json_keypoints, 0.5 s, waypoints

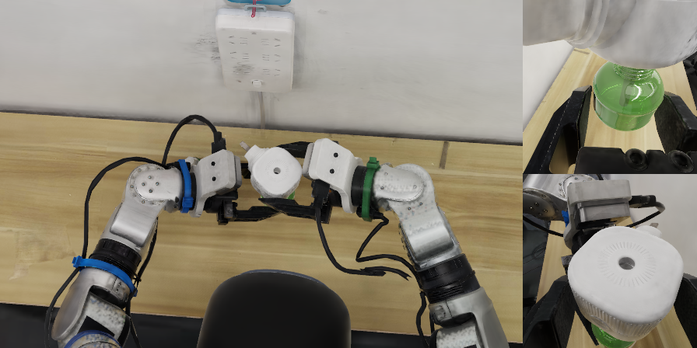R 293 29 210, 9 94 -34, 100 -10 -1, 61. L 289 26 148, 19 -93 -32, -98 -21 2, 43. Camera 15 7 1175, 28 4 -96, 14 -99 0
{"right": {"points": [282.8, -83.3, 250.8, 253.3, 33.0, 210.4, 333.6, 25.1, 209.5]}, "left": {"points": [265.4, 137.4, 185.9, 258.1, 19.5, 148.1, 319.5, 32.8, 147.0]}}

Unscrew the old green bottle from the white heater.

{"right": {"points": [225.2, -100.5, 250.2, 253.3, 13.7, 208.8, 311.5, -21.0, 208.1]}, "left": {"points": [213.7, 120.0, 150.6, 258.6, 13.6, 109.4, 299.9, 43.3, 108.9]}}
